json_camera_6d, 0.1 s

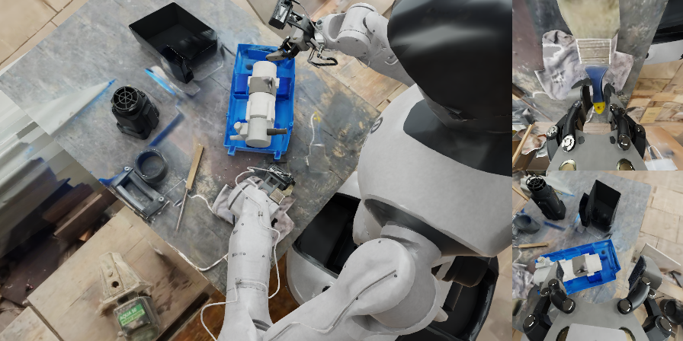R 46 -349 1177, -77 -12 63, 34 -91 25, 120. L 20 119 1224, 12 15 98, 80 58 -18, 21. Camera 1278, -1 -29 -96
{"right": {"position": [0.046, -0.349, 1.177], "rotation": [-0.540, -0.404, -0.738, 0.339, -0.907, 0.249], "gripper": 0.120}, "left": {"position": [0.020, 0.119, 1.224], "rotation": [0.593, -0.804, 0.045, 0.796, 0.577, -0.184], "gripper": 0.021}}

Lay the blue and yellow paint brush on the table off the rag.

{"right": {"position": [0.046, -0.349, 1.177], "rotation": [-0.540, -0.404, -0.738, 0.339, -0.907, 0.249], "gripper": 0.120}, "left": {"position": [0.022, 0.117, 1.223], "rotation": [0.593, -0.804, 0.046, 0.796, 0.576, -0.184], "gripper": 0.000}}
